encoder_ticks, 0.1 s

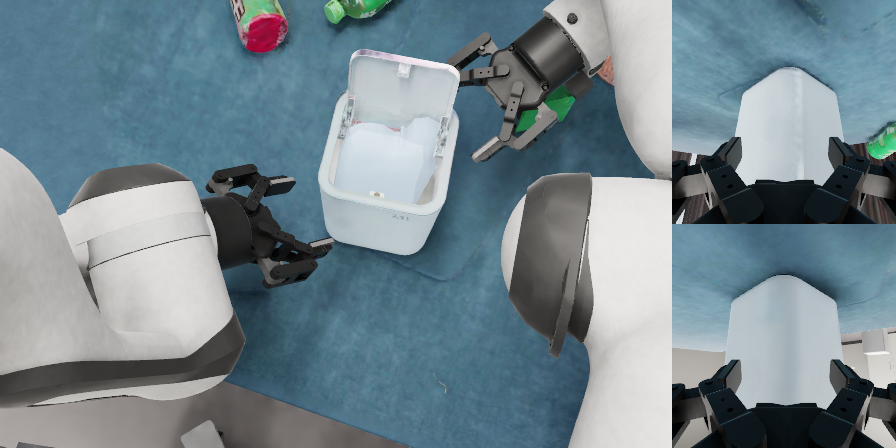R joints 9 59 -12 -66 47 69 -14, 558 -72 111, -68 58 -45, -65 -76 0, 78. L joints 21 -6 -44 -162 -145 146 -66, 393 68 121, 59 -53 -61, 67 75 -1, 78. Camera 125 -51 860, 34 10 -93, 29 -96 0
2146,2719,1907,1297,2578,2836,1891,78,2292,1977,1548,207,395,3708,1291,78

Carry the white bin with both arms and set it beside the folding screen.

2145,2719,1907,1297,2578,2836,1890,78,2302,2021,1543,231,344,3723,1355,78
